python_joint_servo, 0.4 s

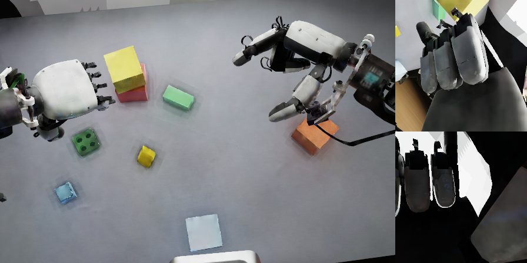R joints -37 -53 75 -33 41 26, 437 -109 210, -37 93 1, -93 -37 0, 89, tips 34 133 70, 39 17 79, 26 76 4, 40 74 -8, 53 73 -26. L joints 27 -57 85 85 -50 0, 450 207 109, -42 -23 -88, 43 -90 4, 72, tips 33 -122 73, 33 -25 77, 20 -73 12, 33 -72 -2, 47 -71 -15. Camera 162 22 974, 26 -3 -96, -11 -99 0
right.servo_j([-0.637, -0.923, 1.316, -0.575, 0.716, 0.448])
right.gripper.move(0.089)
right.move_thumb(0.034, 0.133, 0.070)
right.move_index(0.039, 0.017, 0.079)
right.move_middle(0.026, 0.076, 0.004)
right.move_ring(0.040, 0.074, -0.008)
right.move_little(0.053, 0.073, -0.026)
left.servo_j([0.480, -0.997, 1.483, 1.488, -0.872, -0.004])
left.gripper.move(0.072)
left.move_thumb(0.033, -0.122, 0.073)
left.move_index(0.033, -0.025, 0.077)
left.move_middle(0.020, -0.073, 0.012)
left.move_ring(0.033, -0.072, -0.002)
left.move_little(0.047, -0.071, -0.015)

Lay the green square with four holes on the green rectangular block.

right.servo_j([-0.633, -0.923, 1.313, -0.589, 0.715, 0.457])
right.gripper.move(0.094)
right.move_thumb(0.035, 0.132, 0.070)
left.servo_j([0.622, -1.085, 1.598, 1.397, -0.978, 0.106])
left.gripper.move(0.069)
left.move_index(0.033, -0.024, 0.077)
